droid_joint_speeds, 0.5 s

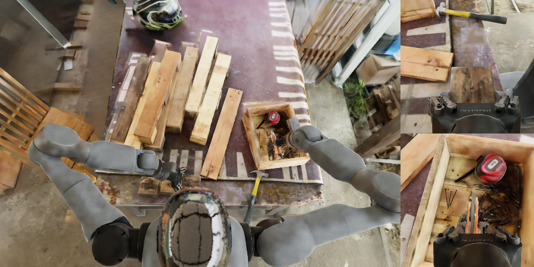R joints 50 20 -116 99 101 -38 6, 481 -402 89, 34 10 -93, 28 -96 0, 27. L joints 144 48 -63 -118 -60 7 13, 275 28 55, -9 -58 -81, -99 14 0, 82. Camera -37 -5 1282, 43 -1 -90, 0 -100 1

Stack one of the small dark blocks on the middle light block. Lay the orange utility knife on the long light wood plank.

[0.30, 0.37, -0.07, 0.38, 1.17, 0.26, 0.95, 0.88, -0.33, -0.23, -0.06, -0.21, -0.09, 0.20, 0.22, 0.36]
